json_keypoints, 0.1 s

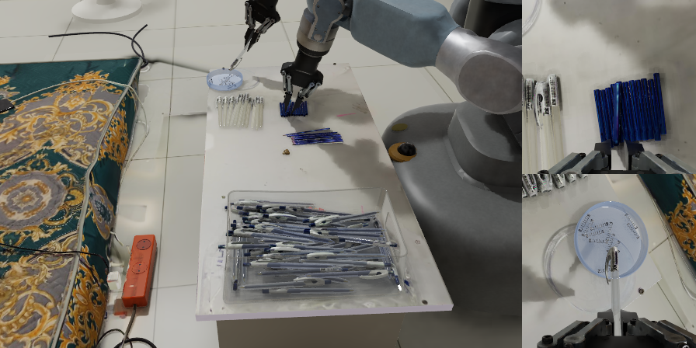R 511 -273 69, 39 0 -92, 85 -40 36, 8. L 395 -57 18, 24 -16 -96, -96 7 -26, 13. Camera 384 906 609, 6 -77 -63, -100 -7 -1
{"right": {"points": [464.4, -272.8, 179.9, 499.0, -267.4, 64.3, 522.6, -278.4, 74.2]}, "left": {"points": [365.9, -38.3, 133.2, 379.1, -56.3, 14.1, 411.2, -58.6, 22.7]}}

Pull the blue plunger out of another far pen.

{"right": {"points": [461.3, -271.8, 179.0, 496.7, -256.9, 64.8, 516.0, -264.8, 71.8]}, "left": {"points": [371.2, -26.6, 161.3, 382.2, -43.3, 41.9, 413.9, -48.5, 50.1]}}
